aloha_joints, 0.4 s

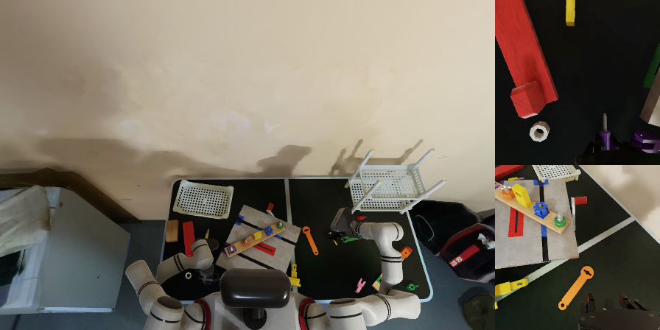R joints 12 81 -75 -91 -110 -93 126, 345 -332 153, 30 32 -90, 84 -53 9, 43. L joints -26 -98 132 107 130 97 -237, 154 186 21, -17 2 -99, -11 -99 0, 13. Camera -12 21 1329, 50 0 -87, 0 -100 0
[-0.459, -1.712, 2.309, 1.870, 2.275, 1.697, -4.141, 0.21, 0.213, 1.418, -1.302, -1.593, -1.914, -1.621, 2.191, 0.68]

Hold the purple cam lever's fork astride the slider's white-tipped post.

[-0.611, -1.649, 2.182, 1.967, 2.099, 1.852, -4.099, 0.00, 0.213, 1.418, -1.302, -1.593, -1.914, -1.621, 2.191, 0.69]
